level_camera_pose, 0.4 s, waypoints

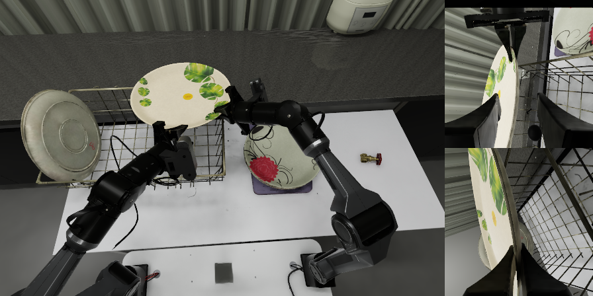R -11 536 406, -76 49 43, 34 86 -39, 3. L -96 502 298, 43 42 80, 16 84 -53, 43. Camera 865, 0 88 47, 100 0 0
R497634352424549543534586461003 L476626325543542580516584447043

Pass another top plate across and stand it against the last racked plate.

R497634352424549543534586461000 L482631337544541580516584449022
